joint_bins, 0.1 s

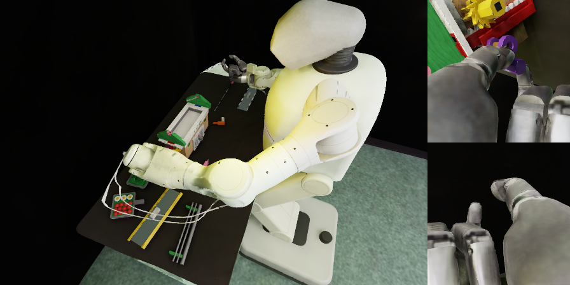R joints -9 -35 90 105 43 0 6, 463 -398 243, 70 -33 63, -70 -49 52, 23, tips -31 -81 198, -27 -108 197, -15 -76 100, 4 -80 92, 22 -87 79. L joints 70 -42 21 52 -87 39 10, 560 228 117, -29 -60 -75, 93 2 -37, 12, tips -30 94 190, -30 113 190, -12 79 98, 5 80 91, 24 86 80. Camera 148 690 863, 22 -61 -76, -94 -34 0

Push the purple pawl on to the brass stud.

128 128 128 128 128 128 128 69 128 128 128 128 128 128 128 128 128 128 128 128 128 128 128 128 128 129 128 130 129 125 0 128 128 128 128 128 128 128 128 128 128 128 128 128 128 128
